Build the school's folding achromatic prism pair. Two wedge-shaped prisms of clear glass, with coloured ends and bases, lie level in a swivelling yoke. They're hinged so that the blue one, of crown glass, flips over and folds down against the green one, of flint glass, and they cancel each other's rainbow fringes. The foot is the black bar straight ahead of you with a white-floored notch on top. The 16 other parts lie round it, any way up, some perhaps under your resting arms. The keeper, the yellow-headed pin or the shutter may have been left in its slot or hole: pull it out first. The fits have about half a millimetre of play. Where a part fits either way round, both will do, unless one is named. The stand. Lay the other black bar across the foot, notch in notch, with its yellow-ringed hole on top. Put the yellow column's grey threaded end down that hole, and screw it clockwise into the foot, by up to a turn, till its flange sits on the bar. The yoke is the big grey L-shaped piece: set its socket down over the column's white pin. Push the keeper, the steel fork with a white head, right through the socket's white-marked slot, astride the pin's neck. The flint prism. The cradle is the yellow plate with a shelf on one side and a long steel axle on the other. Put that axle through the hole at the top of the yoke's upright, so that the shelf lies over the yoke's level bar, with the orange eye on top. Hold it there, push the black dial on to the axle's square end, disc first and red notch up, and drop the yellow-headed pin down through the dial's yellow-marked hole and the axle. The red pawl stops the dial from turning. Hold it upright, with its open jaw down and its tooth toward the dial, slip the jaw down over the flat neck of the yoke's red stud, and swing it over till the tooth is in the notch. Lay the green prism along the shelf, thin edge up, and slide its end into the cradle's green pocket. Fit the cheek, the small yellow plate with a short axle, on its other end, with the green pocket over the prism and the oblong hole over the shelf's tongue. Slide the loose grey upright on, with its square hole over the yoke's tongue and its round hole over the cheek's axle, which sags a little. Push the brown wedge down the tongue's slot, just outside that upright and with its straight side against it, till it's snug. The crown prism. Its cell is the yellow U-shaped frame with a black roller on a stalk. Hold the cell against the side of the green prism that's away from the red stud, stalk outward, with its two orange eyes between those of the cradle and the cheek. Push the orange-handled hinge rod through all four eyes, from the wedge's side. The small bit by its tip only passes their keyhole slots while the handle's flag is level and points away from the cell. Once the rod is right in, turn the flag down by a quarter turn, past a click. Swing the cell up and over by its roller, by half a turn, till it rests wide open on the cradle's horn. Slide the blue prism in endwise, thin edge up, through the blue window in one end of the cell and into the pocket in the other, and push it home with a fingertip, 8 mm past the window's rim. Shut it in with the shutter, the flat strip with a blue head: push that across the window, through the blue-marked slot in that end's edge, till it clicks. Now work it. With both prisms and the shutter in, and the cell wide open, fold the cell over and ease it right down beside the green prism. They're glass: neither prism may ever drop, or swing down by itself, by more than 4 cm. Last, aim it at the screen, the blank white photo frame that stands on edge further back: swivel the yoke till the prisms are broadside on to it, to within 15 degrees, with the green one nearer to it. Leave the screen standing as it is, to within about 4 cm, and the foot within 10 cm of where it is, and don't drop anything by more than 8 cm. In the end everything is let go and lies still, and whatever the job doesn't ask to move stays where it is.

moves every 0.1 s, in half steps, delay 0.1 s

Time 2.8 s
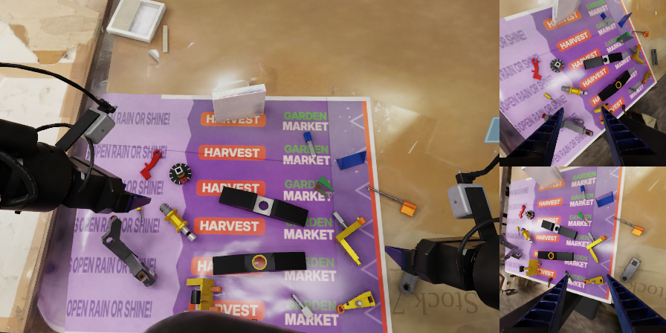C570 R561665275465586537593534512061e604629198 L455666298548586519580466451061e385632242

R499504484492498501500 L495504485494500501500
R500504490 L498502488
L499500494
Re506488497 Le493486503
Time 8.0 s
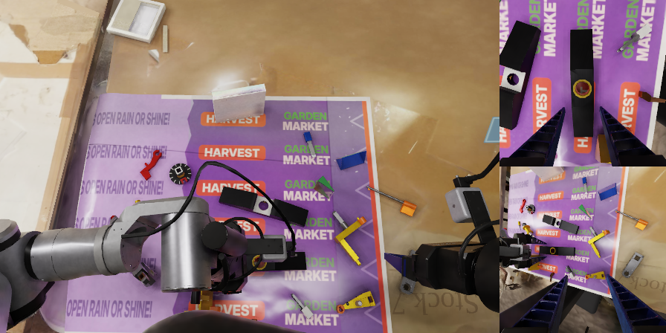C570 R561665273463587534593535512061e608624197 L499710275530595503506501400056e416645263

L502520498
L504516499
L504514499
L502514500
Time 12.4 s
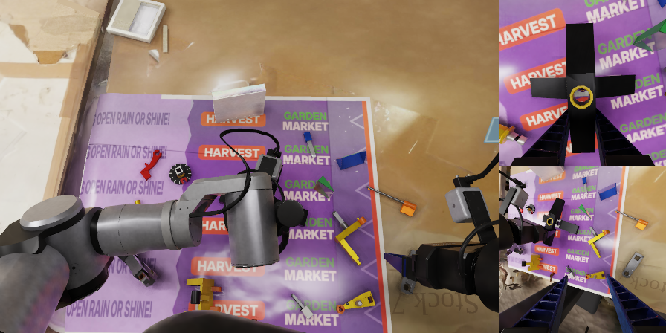C570 R561665273463587534593535512061e608624197 L506707298508596528596501471036e438643272

L505496507
L505494507
L505494507
L505492505
L505492505
L505494505
L505494507
L505494507
L505494507
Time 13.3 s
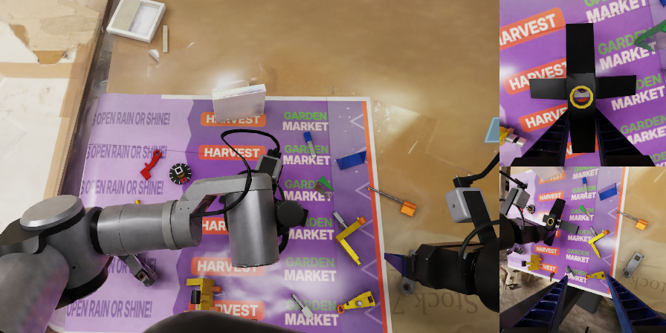C570 R561665273463587534593535512061e608624197 L506708298508596528596501471036e438643272

L505492505
L505492505
L505496507
L504498509
L504498509
L503496507
L503494506
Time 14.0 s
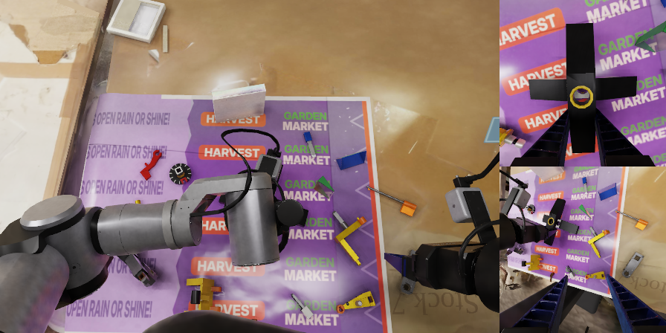C570 R561665273463587534593535512061e608624197 L506708298508596528596501471036e438643272

L503494506
L503494506
L503494506
L505494507
L503496506
L503496506
L503502506
L503508506
L502506502
L502508500
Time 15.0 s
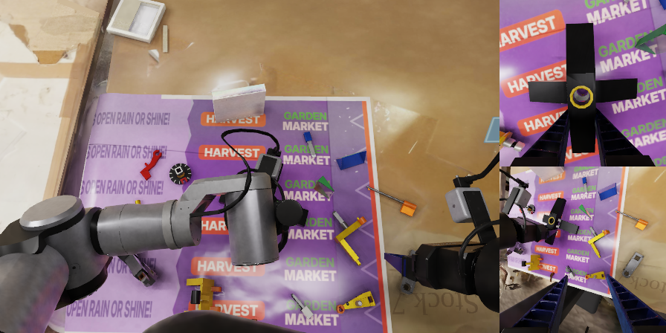C570 R561665273463587534593535512061e608624197 L506709299508596528596500471036e438643272

L502512502e502490510
L500510502e500488512
L501506504
L503508506
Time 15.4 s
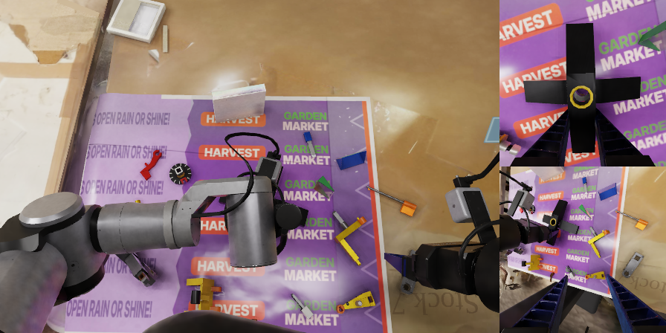C570 R561665273463587534593535512061e608624197 L506711299508596528596500471036e438642272

L501506504
L500508502
L500512502
L500508502
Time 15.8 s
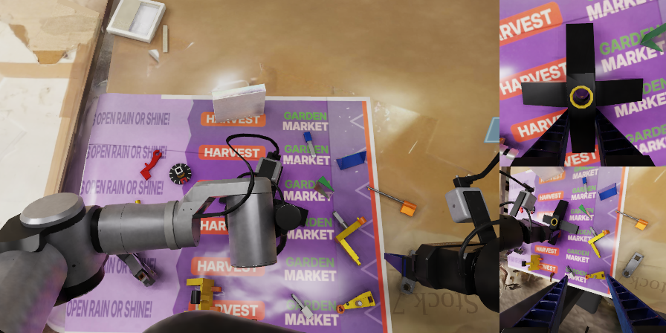C570 R561665273463587534593535512061e608624197 L507713299508596528596500471036e438642272

L500510500e503494507
L500512500e503494506
L500510502
L500506502
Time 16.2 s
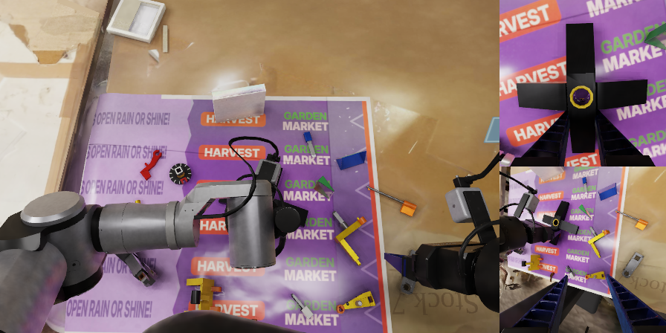C570 R561665273463587534593535512061e608624197 L507715299508595528596500471036e438642273

hold
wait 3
L500502500500498502520
L500502500500498502520
L500502500500500500517
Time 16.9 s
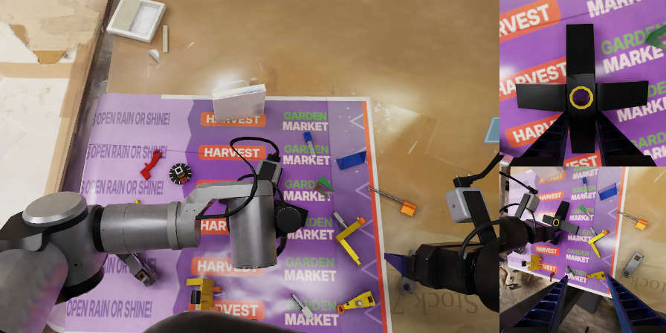C570 R561665273463587534593535512061e608624197 L507716299508595529596500472046e438642273

L496504499
L495504497
L495504497
L495504497
L495504497
L495504497
L498504498
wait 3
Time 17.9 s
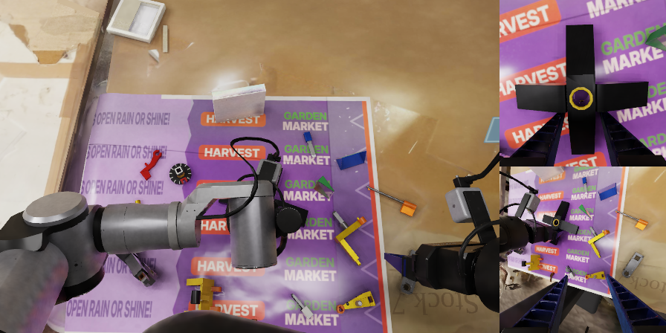C570 R561665273463587534593535512061e608624197 L507716300508595529596500472055e438642273

hold
L497474493
L495446485
L488422502496500503500
L481412518491500506500
L476406535491500506500
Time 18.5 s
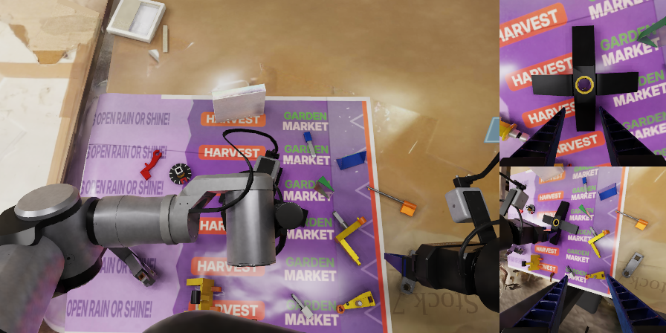C570 R561665273463587534593535512061e608624197 L504705298506597525596502471055e437638276

L473408538489500506500e495430550
L471408540489500508500e496420552
L468406547490500510500
L469408541487500509500
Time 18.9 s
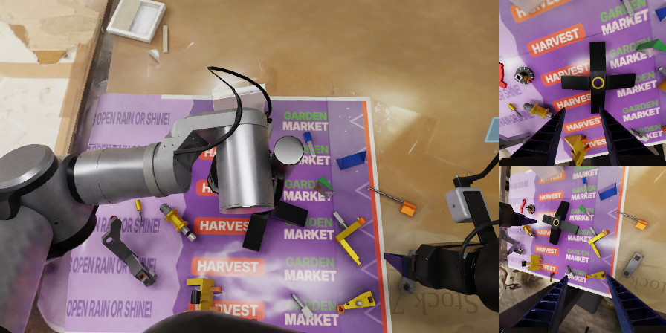C570 R561665273463587534593535512061e608624197 L498686304500599516595505470055e436625285

L469410541489498508500
L471410538489500508500e502408532
L469408539488500510500e501392528
L481446528495498507500
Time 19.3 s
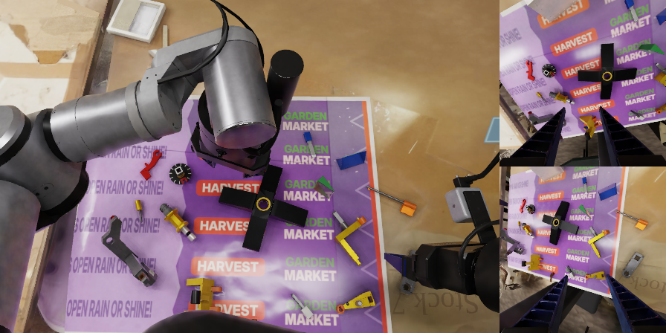C570 R561665273463587534593535512061e608624197 L491668311494600505594508468055e437611291

L494484513
hold
hold
R507496470484498499481
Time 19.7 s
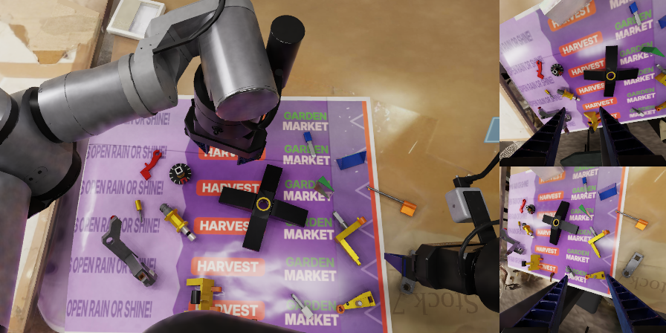C570 R561665273463587534593535512061e608623197 L490664313492600504595509469055e438604292

R513492442469498498481
R516492436467498496490
R514496432464496495500e528426509
R508498458479496496500e525428501
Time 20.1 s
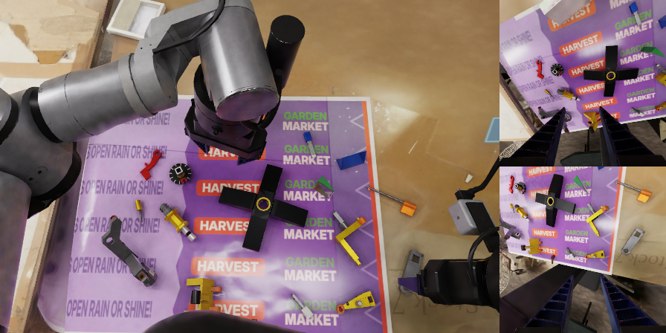C570 R563664261464592513593535506042e611618199 L490664313492600504595509469055e438604292

R504508458483496497500
R494516438475494499500
R494516434475494499500e510462498
R483520442483490497500e509462502
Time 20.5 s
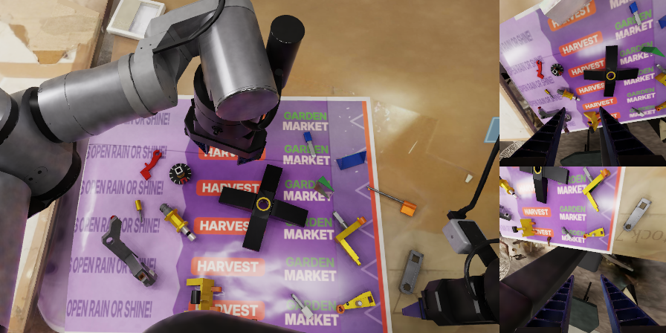C570 R563666250466594497594534503042e614609200 L490664313492600504595509469055e438604292

R473530442485488495500
R465530444485486497500
R478516468491490498500
R466520492502488498500e499502529
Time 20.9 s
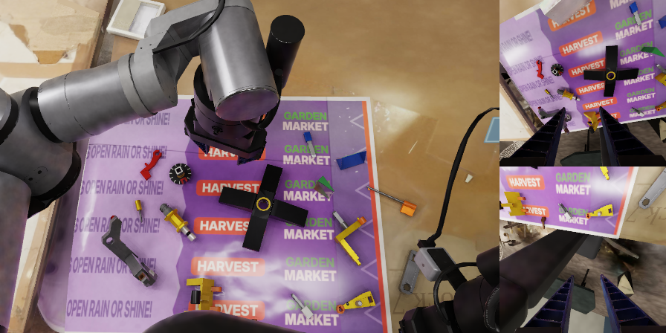C570 R558671239469594484594532507042e614607202 L490664313492600504595509469055e438604292

R446530504508484499500e494518544
R439532501508482499500
R438526514510484500500
R440524526514484499500
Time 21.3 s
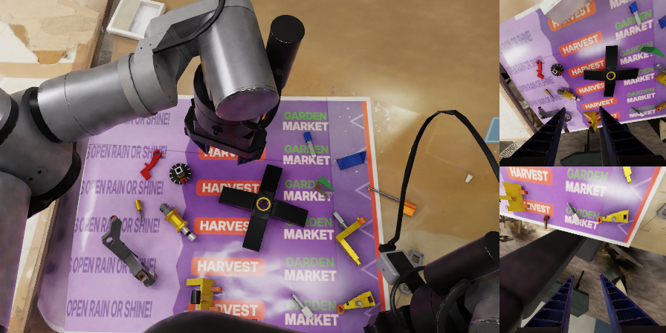C570 R548677240472595486594530517042e612612209 L490664313492600504595509469055e438604292

R439524532516486499500
R460514516510490500500e489508537
R463510519511492502500e490500532
R456516535516490501500
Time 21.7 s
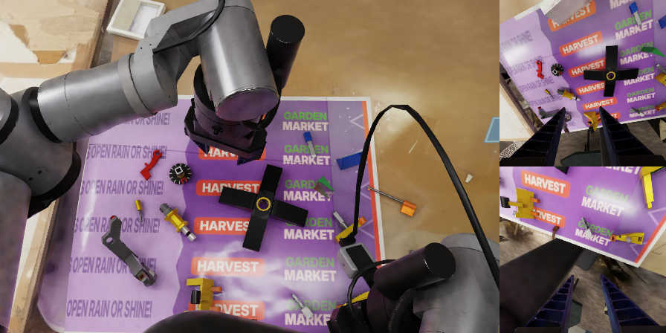C570 R538681245473596493592528527042e607620218 L490664313492600504595509469055e438604292

R442518539519488503500
R464510523511494502500
R466510525511494502500
R455516541517492503500e474516533
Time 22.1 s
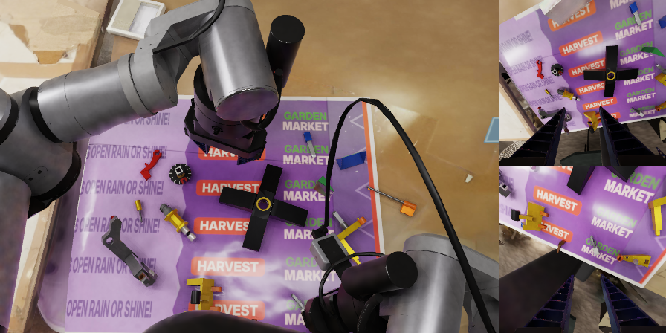C570 R529684252472596502590525536042e603625225 L490664313492600504595509469055e438604292

R443516541519492503500e470518536
R466510525511496502500
R464510523511492502500
R455516539517492503500
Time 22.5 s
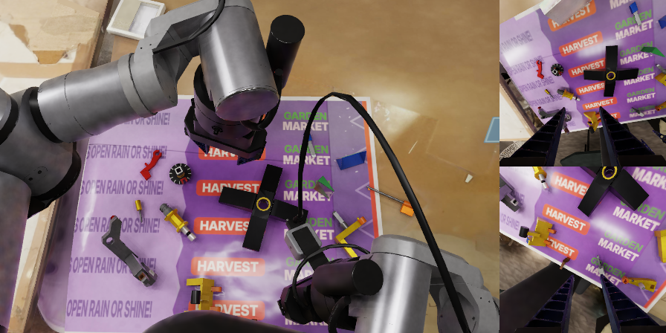C570 R520687260470595512588522542042e597628230 L490664313492600504595509469055e438604292

R443516541519490504500
R466512525511494502500
R463512521511494502500
R451516534519494504500
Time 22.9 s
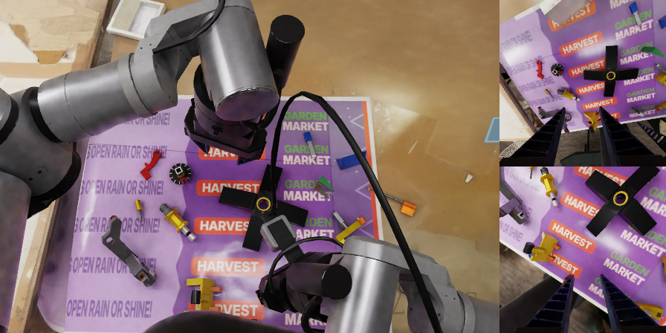C570 R511690267468592520585519549042e592633233 L490664313492600504595509469055e438604292

R439520534520492506500
R465516517509494504500
R463516517511494504500
R448520528517494505500
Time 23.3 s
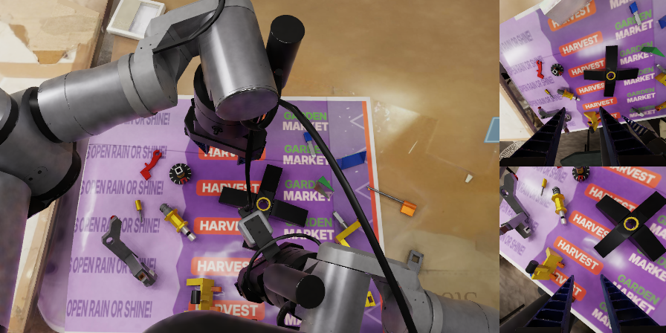C570 R502693273463588530582516555042e586637235 L490664313492600504595509469055e438604292

R438524526518492507500
R464516515511494504500
R464516515511494504500
R449518530520492506500e469530486
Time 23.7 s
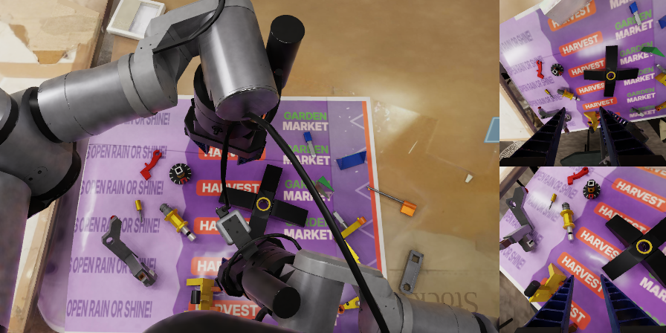C570 R492696279458583538579512560042e581641235 L490664313492600504595509469055e438604292

R438524528520492508500e462534483
R464518513509496504500
R464518515511496504500
R448520528518494507500
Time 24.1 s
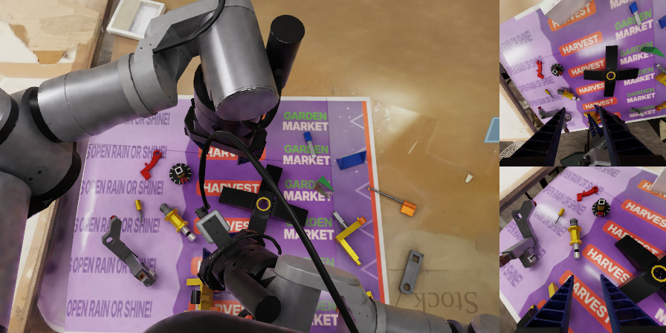C570 R482700284453575546576508565042e575646233 L490664313492600504595509469055e438604292

R443524523518492507500
R465518517513494504500
R474518513506496501500
R475518517506498501500
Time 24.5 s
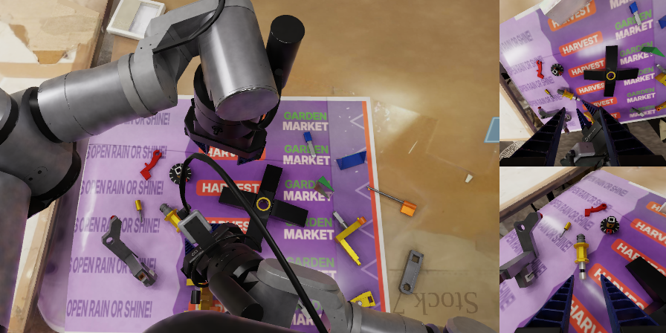C570 R473703289448568551573504569042e569649232 L490664313492600504595509469055e438604292

R475516517507498503500
R480514512
R485512509502498500500
R485508509
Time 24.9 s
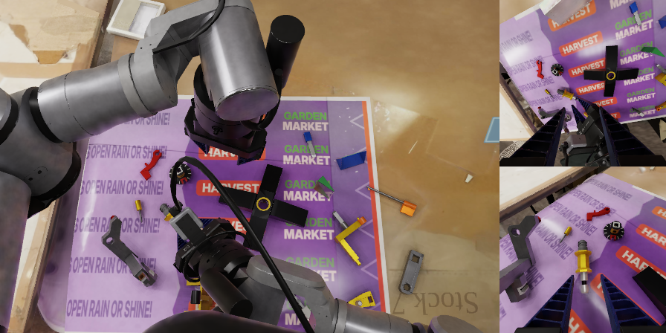C570 R468706292446566553572503570042e565650232 L490664313492600504595509469055e438604292

R487506509504498501500
R487504509
R489508506
R489508506502498502500
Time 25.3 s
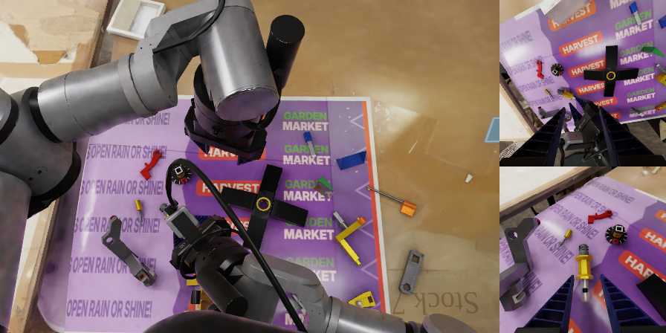C570 R466708294445564554571502570042e563651233 L490664313492600504595509469055e438604292

R493504503
hold
hold
hold
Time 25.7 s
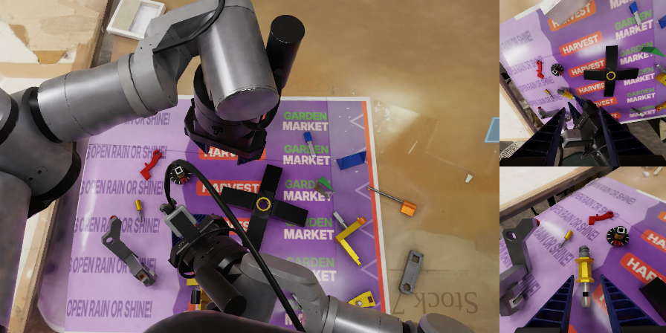C570 R465709294445563554571501571042e562651233 L490664313492600504595509469055e438604292

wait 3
R493508503
R487514509
R487516509
R490512510500500498500
R495506505
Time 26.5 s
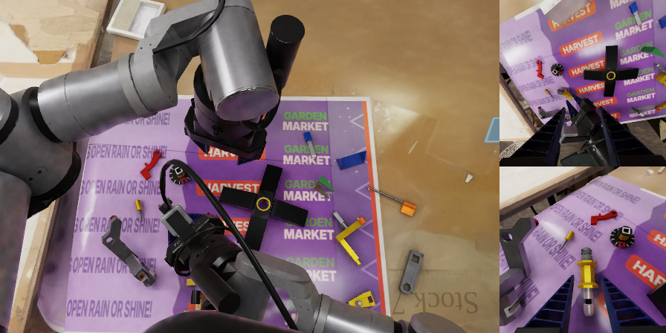C570 R463711296445563554571502571042e560652233 L490664313492600504595509469055e438604292

R495504505
R495508507
R494508509e493492518
R494510509e491490518
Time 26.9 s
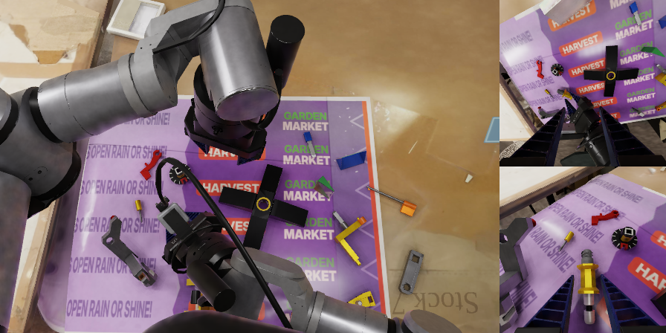C570 R461713297445564554571501571042e558651234 L490664313492600504595509469055e438604292

R495504507
R498500502500500500460
R498498500500500500460
R500498500500500500473
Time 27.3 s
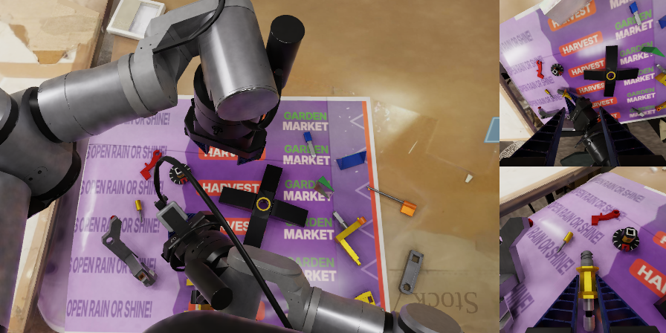C570 R461714298445564554570501571024e557650236 L490664313492600504595509469055e438604292

R500498502500500500479
R500498502500500500479
R500498502500500500479
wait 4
R502464502502498498490
R506430501505494495490
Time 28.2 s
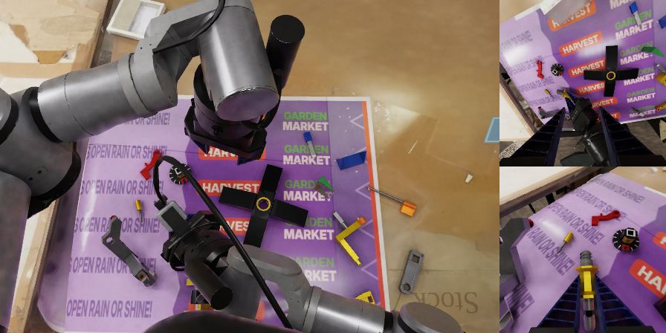C570 R461713297445564553570501571022e558650237 L490664313492600504595509469055e438604292

R507442505512482488490
R515476503517476481490
R521492504518474478490
R521494502516472479490
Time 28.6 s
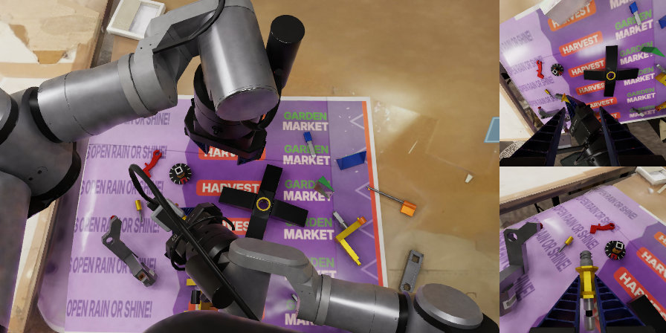C570 R464704298445566552560487579022e562644243 L490664313492600504595509469055e438604292

R521492504516474479490
R519492504518474478490
R519494503518474478490
R521494502516474479490
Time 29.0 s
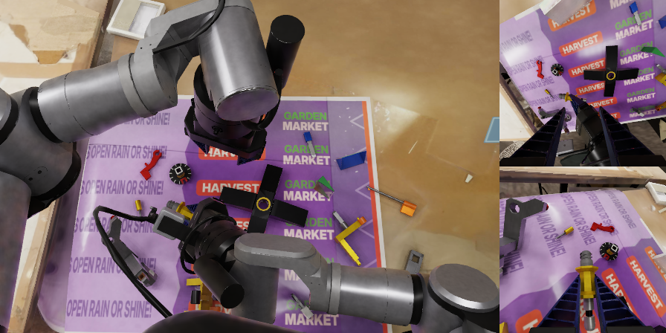C570 R468703299446568550539468586022e566638249 L490664313492600504595509469055e438604292

R521494502516474477490
R521492504518474478490
R521494502516472479490
R521494502516472479490
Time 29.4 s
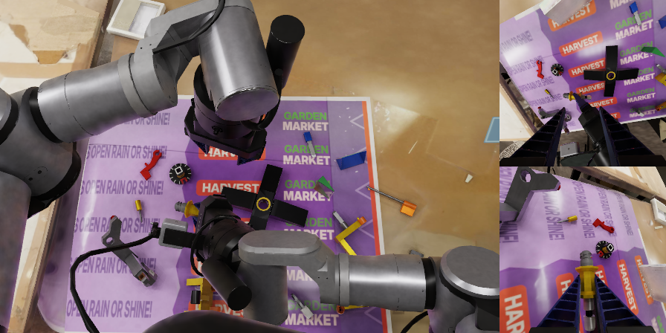C570 R473702299449571548516453587022e568631253 L490664313492600504595509469055e438604292

R519492504518474478490
R519494503518474478490
R519494504516474479490
R521494504516474477490
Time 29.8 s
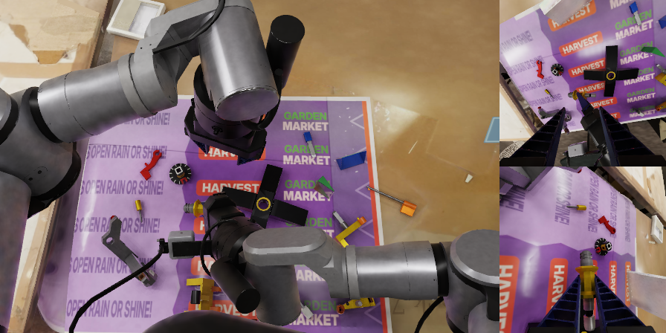C570 R478701300451573547490441581022e570624257 L490664313492600504595509469055e438604292

R521492502518472478490
R521494502518472478490e510476508
R521494504516474479490
R521494504516474479490
